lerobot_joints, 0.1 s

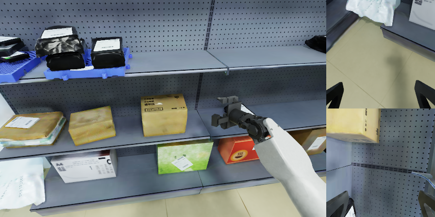R joints 25 -21 -41 128 56 -5 41, 424 -581 -157, 90 -35 -27, 25 -11 96, 89. L joints -6 8 0 -97 0 40 -1, 596 282 -472, 78 8 -62, -1 -99 -14, 90. Torso joints -442. Base. Head -44 37. Camera 176 7 275, 58 -55 -60, -69 -72 0
{"right_j1.pos": 25.4, "right_j2.pos": -21.0, "right_j3.pos": -41.1, "right_j4.pos": 128.3, "right_j5.pos": 56.0, "right_j6.pos": -4.9, "right_j7.pos": 41.3, "right_grip.pos": 99, "left_j1.pos": -6.0, "left_j2.pos": 8.1, "left_j3.pos": -0.5, "left_j4.pos": -97.0, "left_j5.pos": 0.3, "left_j6.pos": 39.6, "left_j7.pos": -0.9, "left_grip.pos": 100, "t1.pos": -442.4, "forward.pos": 0.0, "left.pos": 0.0, "turn_left.pos": 0.0, "pan.pos": -43.7, "tilt.pos": 37.0}

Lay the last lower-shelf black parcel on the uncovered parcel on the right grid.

{"right_j1.pos": 28.2, "right_j2.pos": -21.0, "right_j3.pos": -46.1, "right_j4.pos": 123.8, "right_j5.pos": 53.0, "right_j6.pos": 0.0, "right_j7.pos": 38.7, "right_grip.pos": 100, "left_j1.pos": -6.0, "left_j2.pos": 8.1, "left_j3.pos": -0.5, "left_j4.pos": -97.0, "left_j5.pos": 0.3, "left_j6.pos": 39.6, "left_j7.pos": -0.9, "left_grip.pos": 100, "t1.pos": -442.4, "forward.pos": 0.0, "left.pos": 0.0, "turn_left.pos": 0.0, "pan.pos": -43.7, "tilt.pos": 37.0}
